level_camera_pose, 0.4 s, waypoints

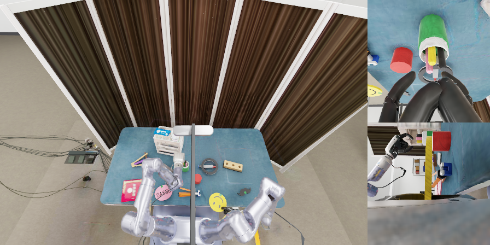R 259 1215 199, -80 1 60, 1 100 -1, 6, tips -11 100 105, -30 104 136, -31 74 86, -43 74 67, -58 71 57. L -7 1136 499, 47 88 0, 4 -2 100, 37, tips 21 93 121, 45 120 143, 34 77 77, 47 83 63, 62 81 51. Camera 1289, 0 79 62, 100 0 0
R565804300420501560501600499006t500500500i500500500m500500500r500500500l500500500 L498784375547588500504498600037t500500500i500500500m500500500r500500500l500500500

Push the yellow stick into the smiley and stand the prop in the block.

R565804300420501560501600499000 L496786376550586505490500599029t500501499i500497499
